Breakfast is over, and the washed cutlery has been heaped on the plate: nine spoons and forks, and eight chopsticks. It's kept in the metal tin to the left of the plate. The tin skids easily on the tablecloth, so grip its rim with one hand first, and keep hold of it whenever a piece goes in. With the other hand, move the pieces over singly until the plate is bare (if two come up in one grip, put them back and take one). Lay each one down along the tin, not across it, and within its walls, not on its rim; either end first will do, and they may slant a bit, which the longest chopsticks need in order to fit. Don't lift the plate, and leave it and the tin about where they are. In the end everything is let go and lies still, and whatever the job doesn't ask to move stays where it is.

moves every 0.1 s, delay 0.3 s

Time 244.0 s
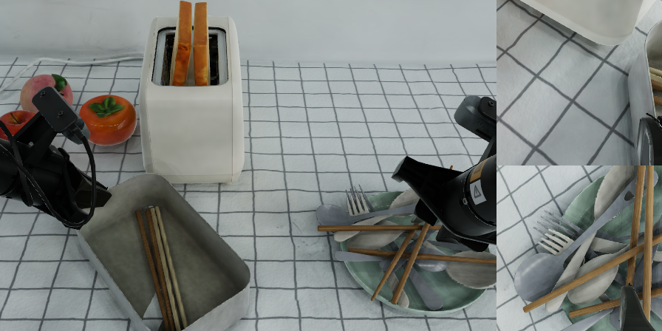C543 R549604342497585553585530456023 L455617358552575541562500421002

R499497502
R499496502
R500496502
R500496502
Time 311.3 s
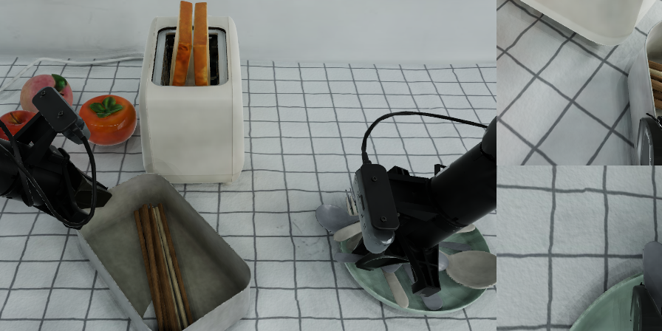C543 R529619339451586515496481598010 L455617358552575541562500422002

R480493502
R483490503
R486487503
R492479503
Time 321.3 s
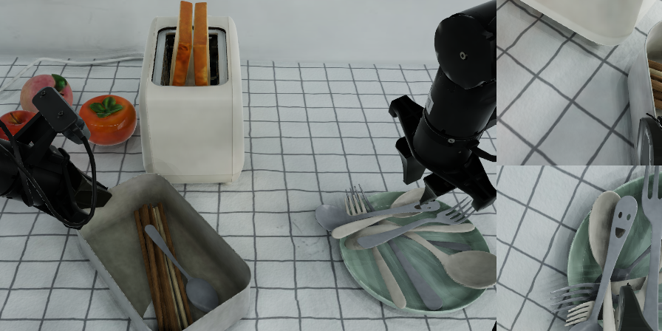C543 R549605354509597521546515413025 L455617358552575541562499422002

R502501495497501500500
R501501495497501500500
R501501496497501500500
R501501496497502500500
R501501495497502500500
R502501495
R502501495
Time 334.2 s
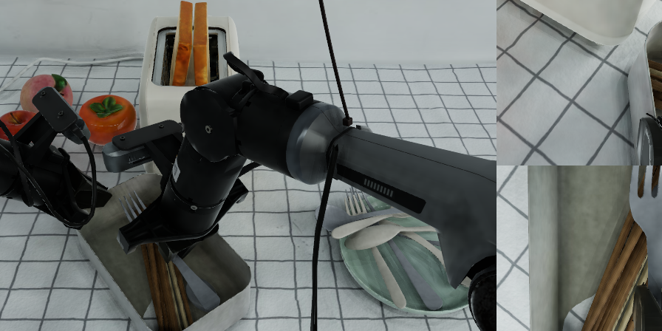C543 R475618339470594516576513564008 L455617358552575541562499422002

R498503502
R498503502
R498503502
R498503502501500501514
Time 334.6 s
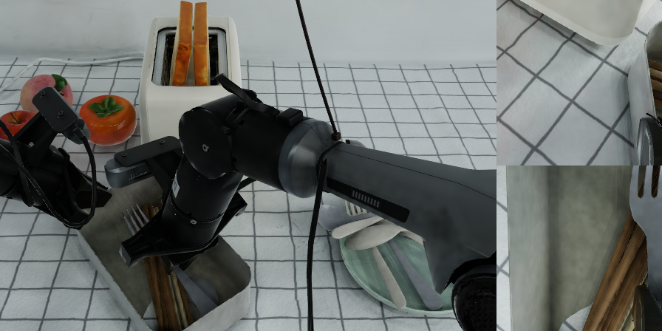C543 R475621338471595515576513564008 L455617358552575541562499422002

R498503502501500501509
R498503502501500501506
R498503501
R498503501
R498502501
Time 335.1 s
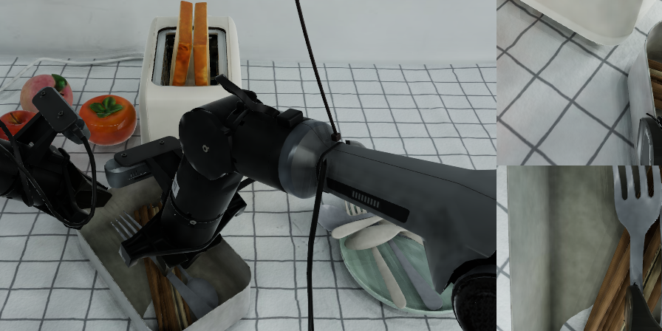C543 R475621338471594515576513564017 L455617358552575541562499422002

R499502501
R499502501
R499502501
R499502501
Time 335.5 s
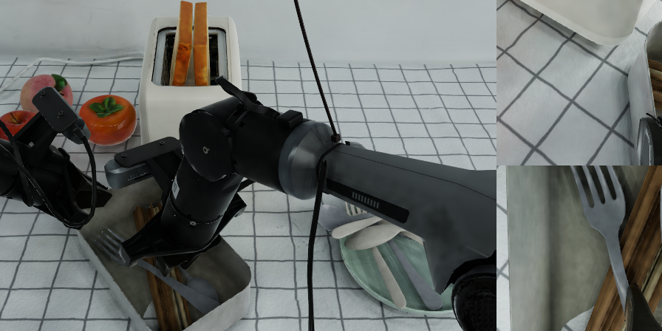C543 R475621339470594516576513564017 L455617358552575541562499422002

R499502501
R499502501
hold
hold
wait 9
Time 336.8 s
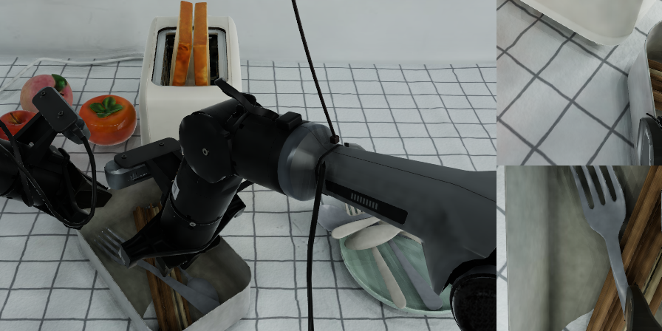C543 R475622339470594516576513564017 L455617358552575541562499422002

R500486500501500501500
R500474500502500502500
R503456500504500503500
R507441500505500505500
R531451503506491502514
R554467505507483498514
R575489509507476494507
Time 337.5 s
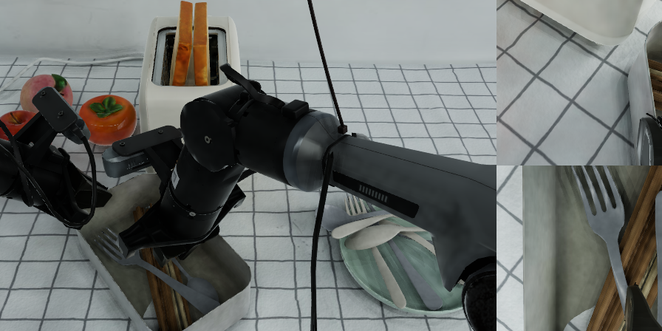C543 R474612339467592519575514565017 L455617358552575541562499422002

R582500512507475494500
R582503513508475495500
R581502512508476496500
R580502512508475495500
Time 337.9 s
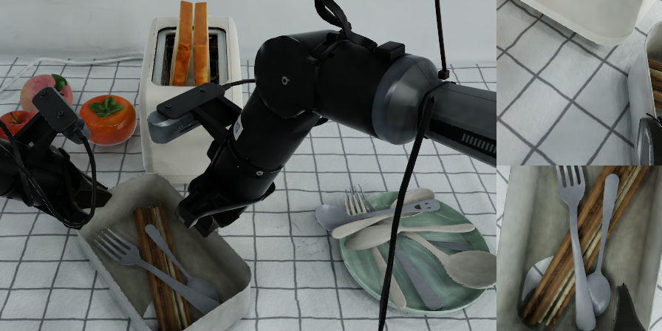C543 R494605342466592517559507580030 L455617358552575541562499422002

R580503511508473495500
R580504509508471494500
R580505506507469494500
R576505503506470494500
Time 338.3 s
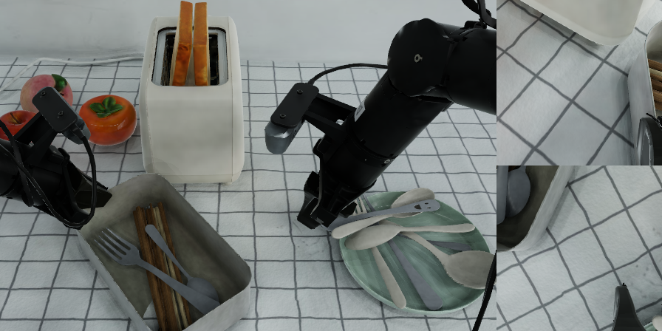C543 R521606348465592517535496593030 L455617358552575541562499422002

R572505502506471495500
R557505500504477496500
R543505499502483497500
R522504497499490499500
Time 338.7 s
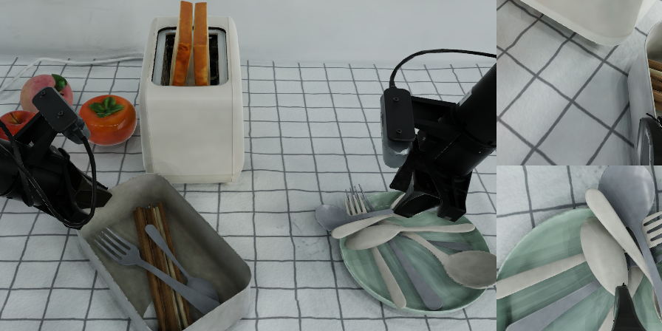C543 R547607353466593515504485599030 L455617358552575541562499422002

R508502495498495500500
R501501494497498501500
R498501494497499501500
R498501494497499501500
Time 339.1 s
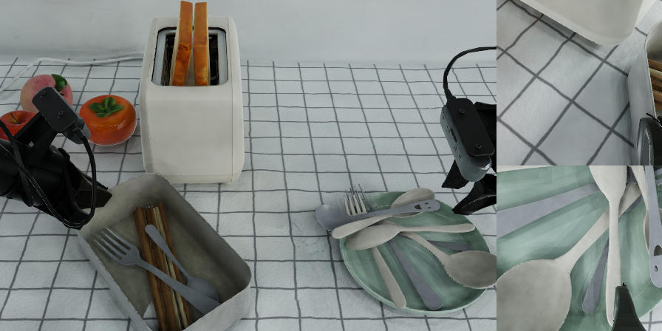C543 R559609354466593514489481598030 L455617358552575541562499422002

R498501494497499501500
R498501494497499501500
R498501494497500501500
R498501494497500501500
R498501495
R498501496
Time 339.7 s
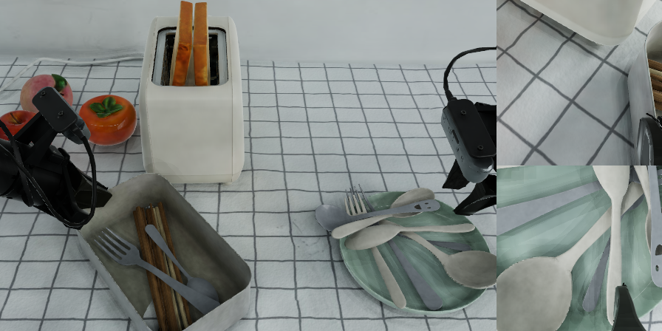C543 R559609354466593514488482598030 L455617358552575541562499422002

R498501496
R499501497
R499501497
R499501497
R499501497
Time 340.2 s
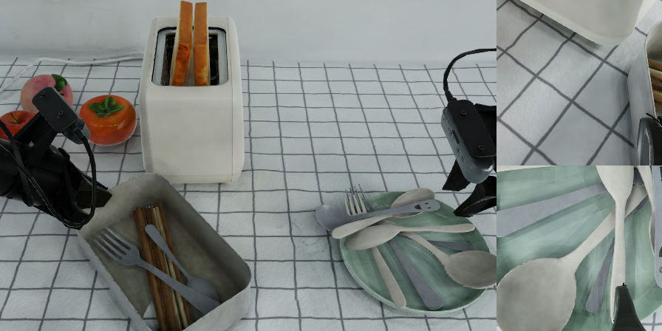C543 R558609353466593513488482598030 L455617358552575541562499422002

R499501497
R499501497
R499501497
R499501498
R499501497
R499500498
R499501498
R499501498
R499501498
R499511498494500499500
R498519497490500499500
R498521497489500499500
R499520496490500498500
R498516497493500498500
R498513498495500498500
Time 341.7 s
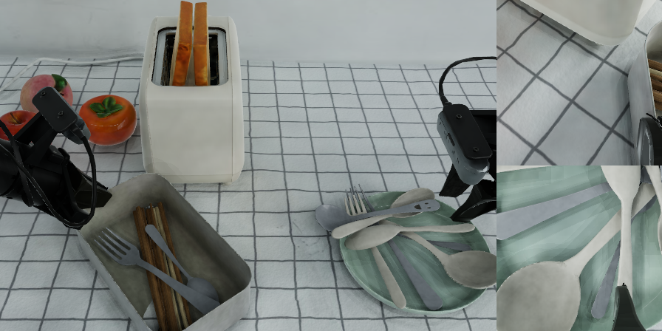C543 R558613353465594506489490599030 L455617358552575541562499422002

R498510498496499498500
R498508498
R498508498
R498508498
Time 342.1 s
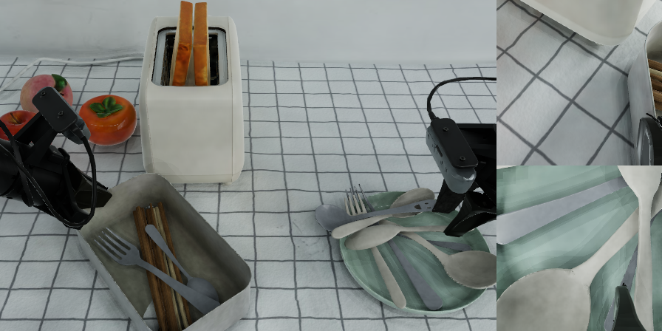C543 R557618353466594500489496599030 L455617358552575541562499422002

R498509499
R498508499
R499507499
R500505499
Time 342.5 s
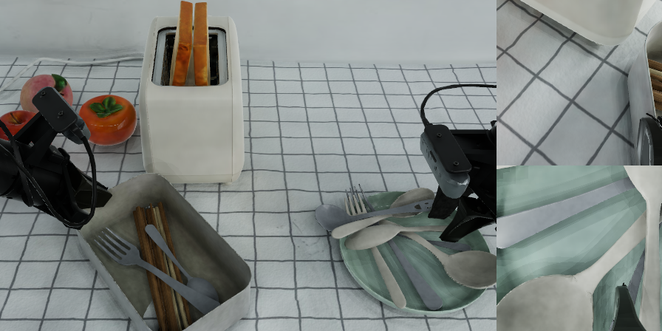C543 R557620352467594498488498599030 L455617358552575541562499422002

R500503499
R500503499
R500503499
R500503500
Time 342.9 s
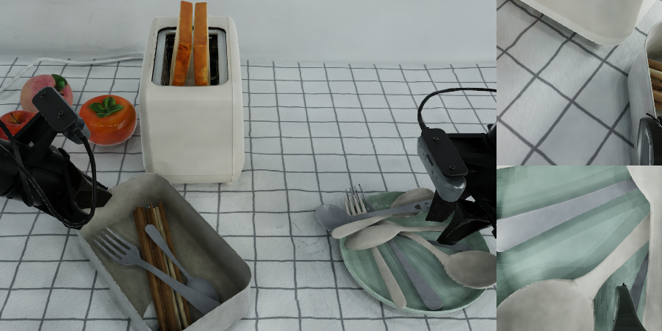C543 R556621352467594498488498599030 L455617358552575541562499422002

R500503500
R501503500
R501502499
R501502499
R501502499
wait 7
